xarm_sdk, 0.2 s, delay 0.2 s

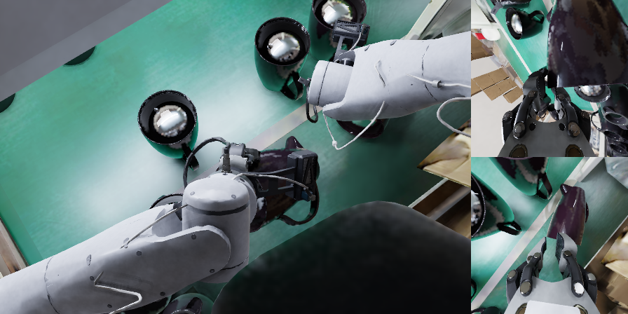R 456 -377 187, 29 -46 -84, -68 -71 16, 18. L 356 -60 361, 44 -37 -82, -73 38 -57, 6. Camera 184 38 1045, 26 -13 -96, -45 -89 0
right.set_servo_cartesian([456.3, -377.5, 187.0, 169.5, -31.5, -38.1])
right.set_gripper_position(129)
left.set_servo_cartesian([356.2, -59.5, 361.1, -145.3, -6.1, -121.3])
left.set_gripper_position(40)

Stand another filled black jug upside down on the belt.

right.set_servo_cartesian([396.7, -389.7, 156.1, 159.8, -42.9, -32.6])
left.set_servo_cartesian([398.2, -13.9, 388.8, -148.7, -0.6, -118.9])
left.set_gripper_position(0)
